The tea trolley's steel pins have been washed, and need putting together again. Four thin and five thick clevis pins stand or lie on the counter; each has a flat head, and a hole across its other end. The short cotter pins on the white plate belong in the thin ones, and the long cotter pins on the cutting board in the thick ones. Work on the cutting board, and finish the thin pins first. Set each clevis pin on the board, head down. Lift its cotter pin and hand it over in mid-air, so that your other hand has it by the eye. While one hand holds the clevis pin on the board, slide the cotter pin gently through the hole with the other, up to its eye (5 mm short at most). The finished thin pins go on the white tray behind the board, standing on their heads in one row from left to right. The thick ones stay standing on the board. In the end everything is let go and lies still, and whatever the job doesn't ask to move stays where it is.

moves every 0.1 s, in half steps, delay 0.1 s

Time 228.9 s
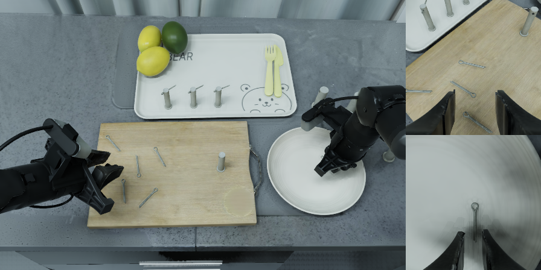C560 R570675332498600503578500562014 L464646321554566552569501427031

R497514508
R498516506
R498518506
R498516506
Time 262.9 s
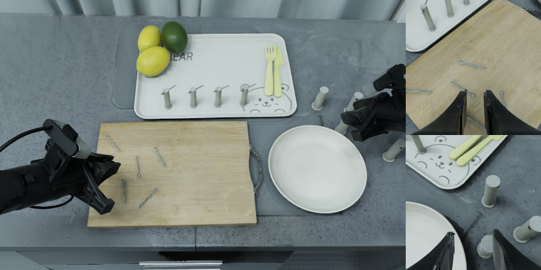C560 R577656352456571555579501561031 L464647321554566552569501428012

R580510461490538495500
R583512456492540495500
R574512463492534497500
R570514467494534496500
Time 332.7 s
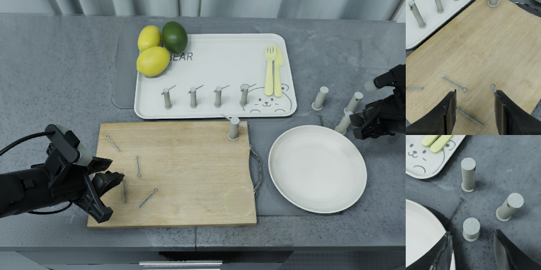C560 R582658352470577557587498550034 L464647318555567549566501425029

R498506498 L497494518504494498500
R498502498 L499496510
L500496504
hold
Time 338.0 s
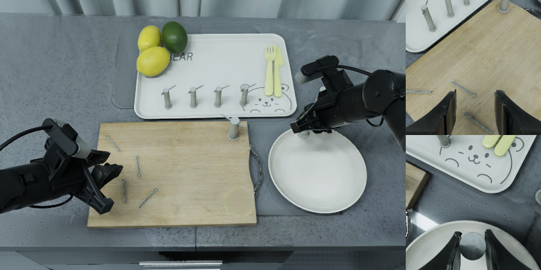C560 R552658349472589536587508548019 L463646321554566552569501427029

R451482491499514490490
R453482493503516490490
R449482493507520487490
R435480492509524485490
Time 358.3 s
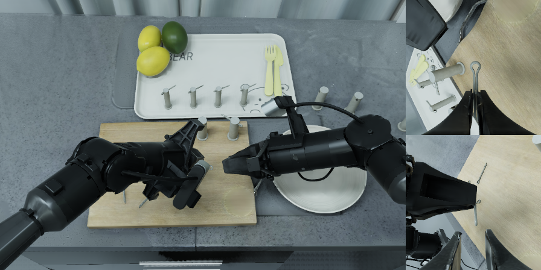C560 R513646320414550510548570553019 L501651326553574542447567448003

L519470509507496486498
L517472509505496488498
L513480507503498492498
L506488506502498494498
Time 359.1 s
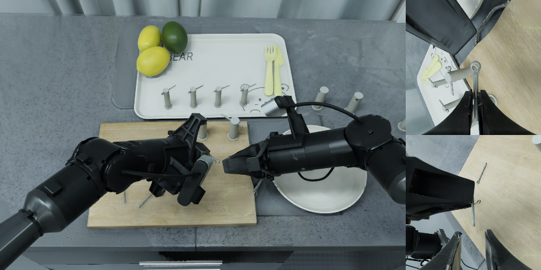C560 R513646320414550510548570553019 L503647327557569545453572449003

hold
R494504502
R488506503500498502500
R486506503
R484512503
R482516505
R486516507
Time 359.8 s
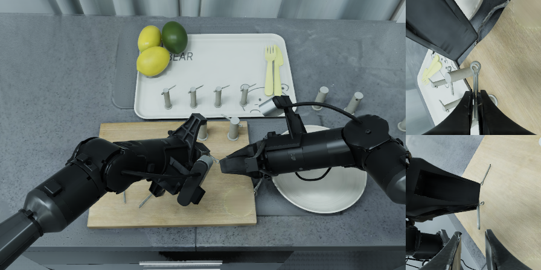C560 R511645319413549510546571554019 L503647327557569545452572450003

R486516507
R486516507
R490514507
R492514507
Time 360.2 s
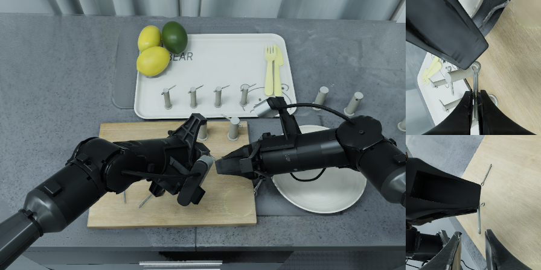C560 R510646320413549509546571554019 L503647327557569545452572450003

R496512504
R496510504
R496510504
R496510504
R496510504
R498506502
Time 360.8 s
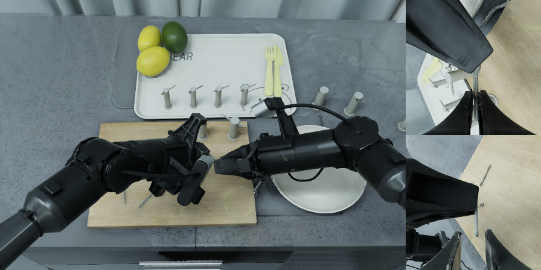C560 R509647320414549510546571553019 L503647327557569545452572450003

hold
hold
hold
R500500500500500500481
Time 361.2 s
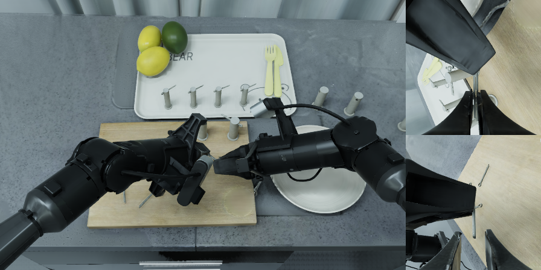C560 R509648320414550510547571553019 L503647327557569545452572450003

R500500500500500500481
R500500500500500500493
hold
hold
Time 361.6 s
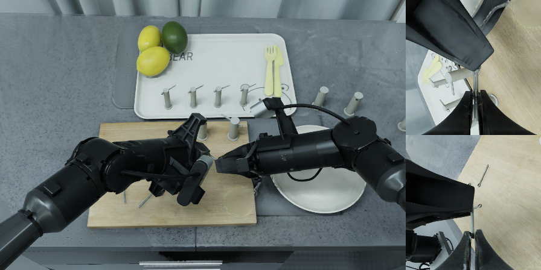C560 R509648320414550510547571553003 L503647327557569545452572450003

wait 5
L500500500500500500514
L500500500500500500512
L500500500500500500508
hold
hold
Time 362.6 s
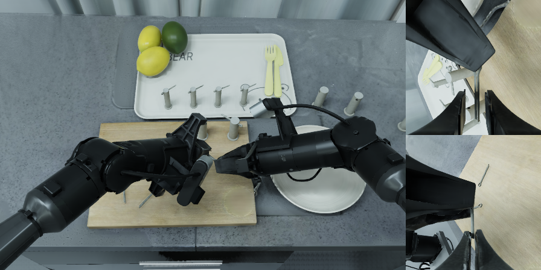C560 R509648320414550510547571553003 L503647327557569545452572450014

hold
L487486491496498500500
L475470482494498498500
L475484486482490493500
L480502497471484488500
R510514503505502490498 L490522507461480483518
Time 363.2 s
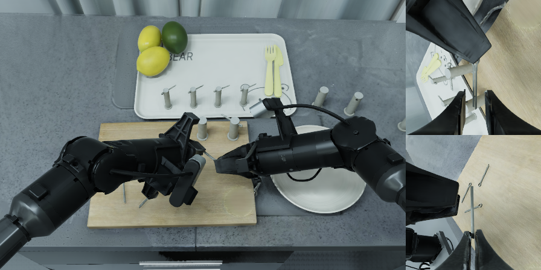C560 R509648320414550510547571553003 L500645325557570543455571446014

R518526507511504479498 L495530512457478479518
R525538512518504471498 L501536514457478479509
R525540514522506466498 L503536514456478477500
R525540516524506466498 L503532514456480477500
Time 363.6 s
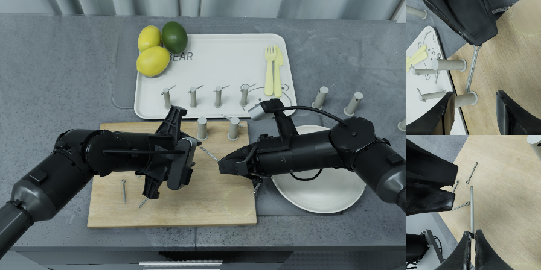C560 R511651322419557513553563557003 L499649328560571537470562428031

R525540520524506466498 L503530514456480475500
R528536524526506468498 L505526516458480473500
R528532526526506468498 L507524516458480471500
R526526530530506470498 L505522518460480471500
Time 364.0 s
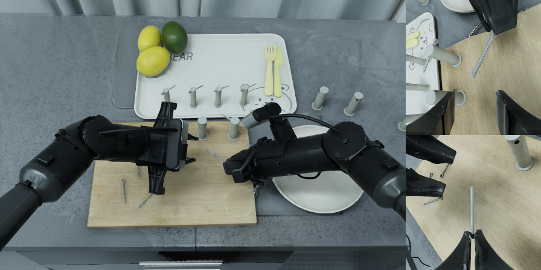C560 R514657324428567520562548563003 L498654332564570532488549414031

R526522534532506470498 L505520518460480469500
R524516536534506470498 L505516518462480466500
R525512540536506472498 L505512520462480466500
R521506543538504473498 L503512520464482464500
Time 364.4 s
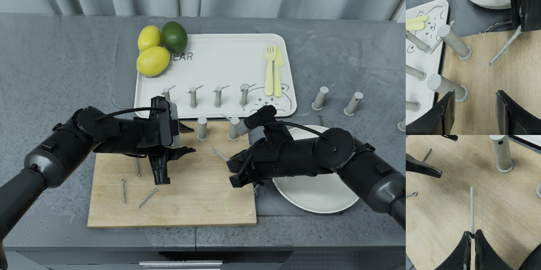C560 R516660327438573529567530568003 L497657339569565531509535407031

R519500545538504475498 L503510522464482464500
R516496535531504482498 L509502507472490472500
R514494535527504484498 L510500503476494474500
R512494533525504486498 L512496499480496473500
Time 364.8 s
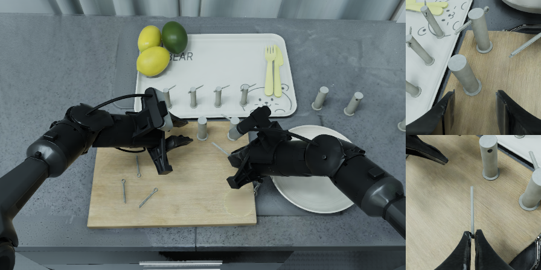C560 R516662330444574537568516571003 L495661345572561533527520406031

R510492535527504486498 L510494501480496473500
R510492535525504488498 L512494497482500475500
R508492536523504490498 L514494493485502479500
R508494536521504491498 L515492491487504479500
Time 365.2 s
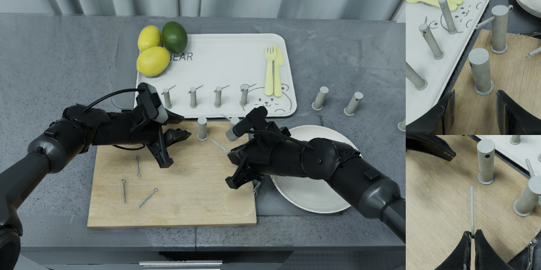C560 R516662332447574541568509572003 L493663349574557536536511407031

R508494534521504491498 L517486485491506481500
R506492534520504493498 L519488485491508483500
R504490536520504493498 L521490485491508483500
R504490534520504495498 L521490483493508484500
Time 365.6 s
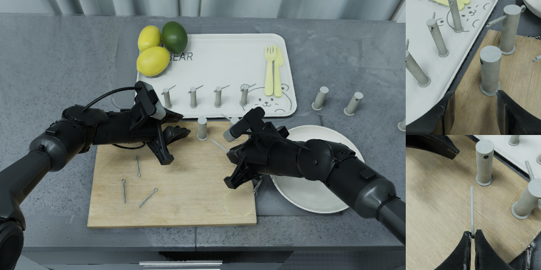C560 R516663333448574542568506573003 L493664351574556537540507409031

R506486532520504495498 L519484481495510484500
R508482532520504495498 L519482479495510486500
R508482530518504495498 L519484477495512486500
R508484530518504497498 L518484475495512488500
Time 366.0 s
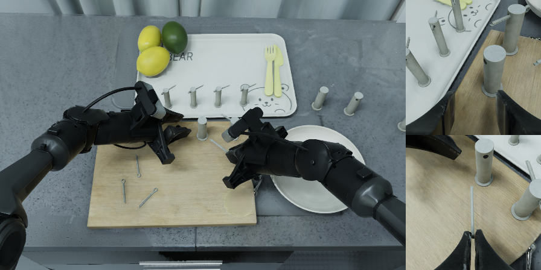C560 R516663333448574543568506573003 L493665352575555537541506409031

R508482530518504497498 L518484475495512488500
R506484526516504497498 L519484477495512488500
R505488518512502497498 L515486479495510490500
R503492512508502497498 L511490483498508494500
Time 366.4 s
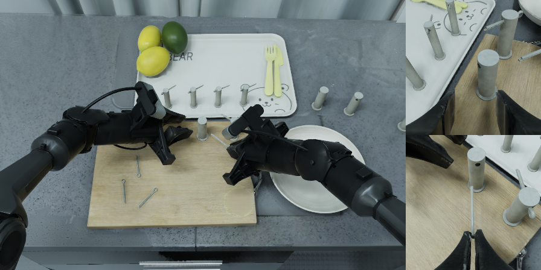C560 R516662336450572547569501572003 L495664350577553535539503408031

R502496506 L505494490
R500496502 L504496494
L502496498
hold
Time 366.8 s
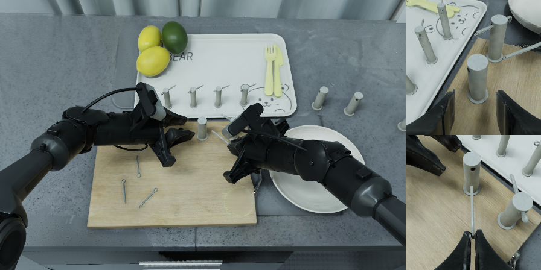C560 R517662337451572549569498572003 L496663349579552532537501407031

hold
R498498504500496502498 L512510505
R499498508500492502498 L521522509
R499498508500492500498 L521524509
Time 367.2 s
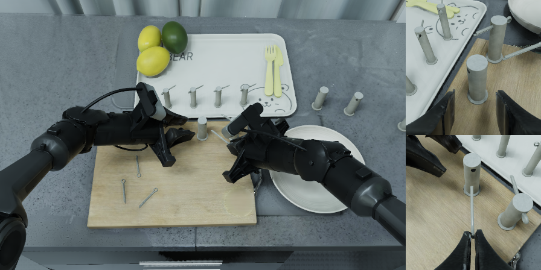C560 R516661337450571549569498572003 L496663349580552532537501407031

R498502506498492500498 L523528511
R498504502498490500498 L521526511
R500506502498490500498 L519524511
R498506500496492500498 L519520511
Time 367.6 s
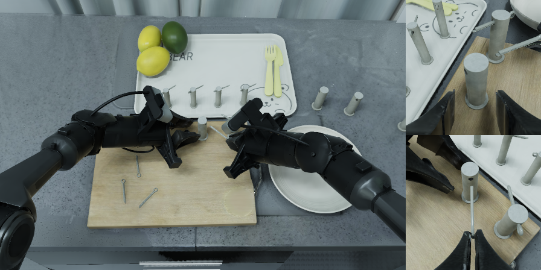C560 R516661339448570549566497575003 L499667350580551532537501407031

R498504500496492500498 L517516511
R498504500496492502498 L517514511
R498504500496490502498 L517512509
R498504500496490502498 L519512509
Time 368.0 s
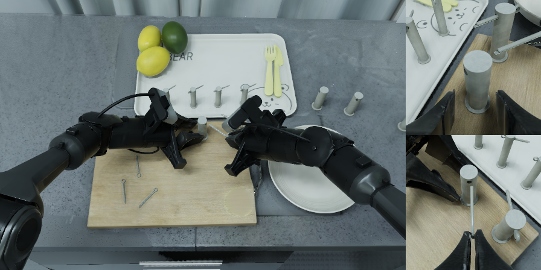C560 R516661340446570547564497577003 L501670351579552532537501407031

R498502496494492502498 L514508507
R498502494494494502498 L510506505
R497504492494496502498 L506502504
R497504490494496502498 L506500504
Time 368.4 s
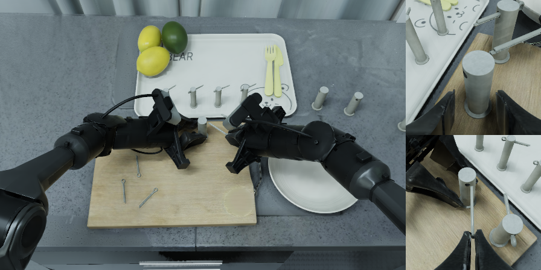C560 R516661342445570546562497579003 L502671351579552532537500407031

R497504490494496502498 L506500502
R497504490494498502498 L506500502
R499504492 L506502502
R500502494 L504502502
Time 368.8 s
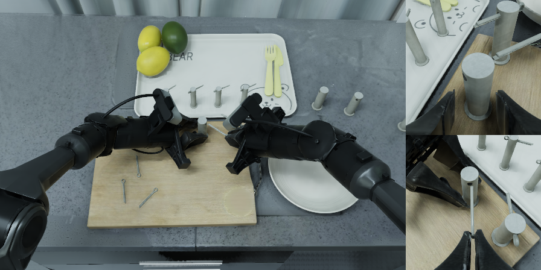C560 R515661341444570545561498579003 L502671351579552532537501407031

R500502496
hold
hold
hold
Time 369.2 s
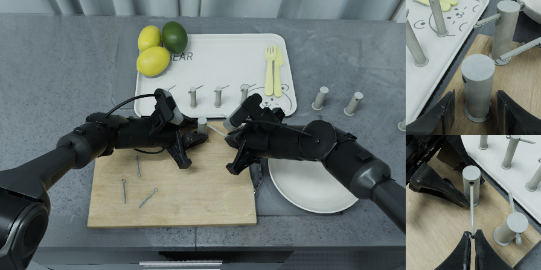C560 R515661341444570544561499579003 L503671352579552532537502407031

L500500500500500498468
L500500500500500498468
L500500500500500498482
L500500498500500500482
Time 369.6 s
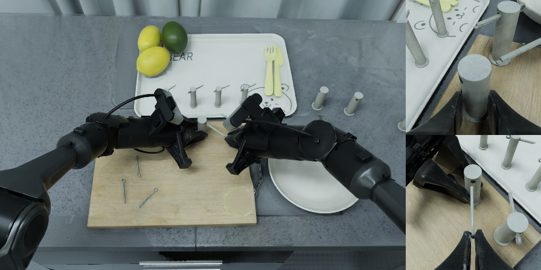C560 R515661341444570544561499579003 L503671352579552533537502407018

L498500498498500500482
L498502498
L500504498
L500504498
L498504498
L498504498
L500504498
L500504498
L500504498
L500504498
L500504498
L500504498
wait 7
R498498504
R496498506
R496498506
R496498506
R496496506
R496496506
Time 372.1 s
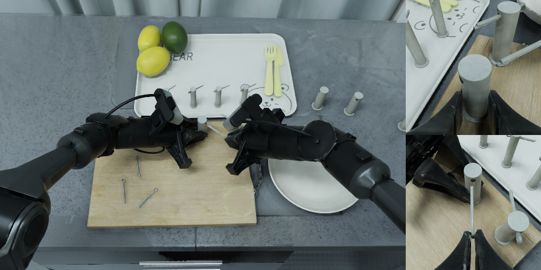C560 R515661341444570544561500579003 L503671352579551533537502407019

R496496504
R496498504
R494498504
R494500502
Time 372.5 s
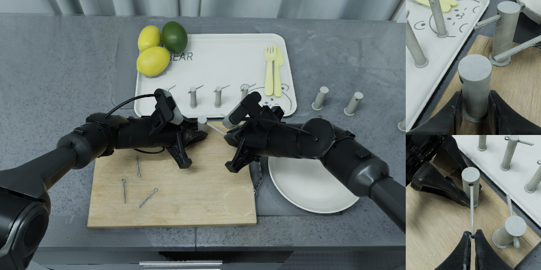C560 R515661342444570544561499579003 L503671352579551533537502407019

R494500500
hold
hold
hold
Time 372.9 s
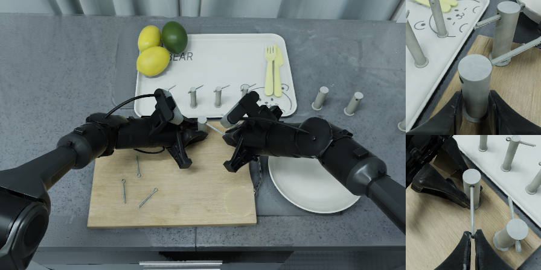C560 R514661342444570544561499579003 L503671352579551533537502407019

hold
R494498504
R491498509
R491500509
R489500509
R489500511
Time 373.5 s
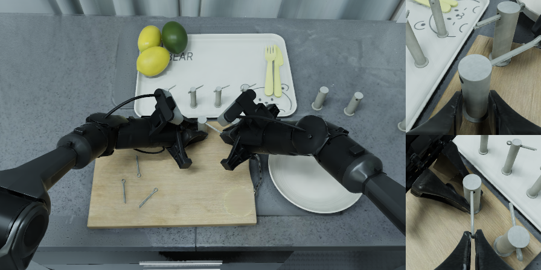C560 R513661343444570544561499579003 L503671352579551533537502407019

R489498511
R489498511
R489498511
R491500509
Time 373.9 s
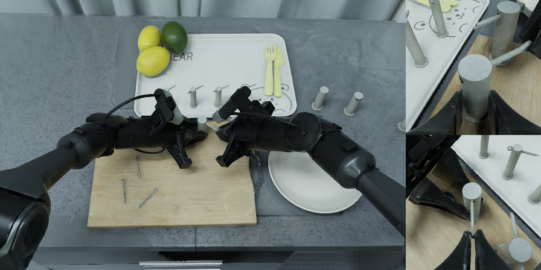C560 R511661344444570544561499579003 L503671352579551533537502407019

R491500509
R489500509
R491500509
R491500509
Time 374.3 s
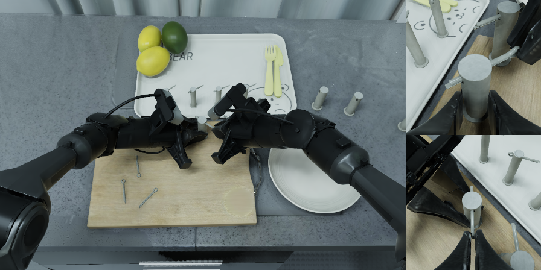C560 R509661346444570544561499579003 L503671352579551533537502407019

R489500511
R491500509
R490500507
R492500507
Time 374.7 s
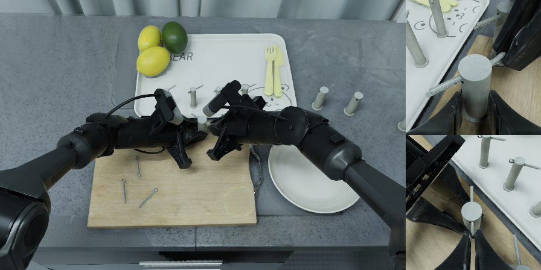C560 R507661348444570544561499579003 L503671352579551533537501407019

R492500507
R492502507
R496502504
R496500504
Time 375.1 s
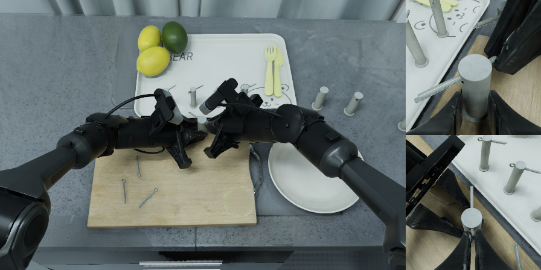C560 R506661349444570544561499579003 L503671352579551533537501407018

R498500502
hold
hold
hold
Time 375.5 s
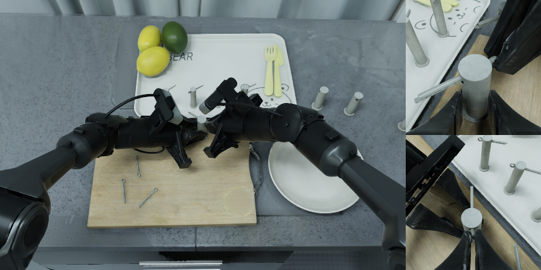C560 R506661349444571543561499579003 L503671352579551533537501407018

hold
R500502504
R500500504
R502500504
R502500504
R500500500
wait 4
R502500500498500500514
R502500500498500500510
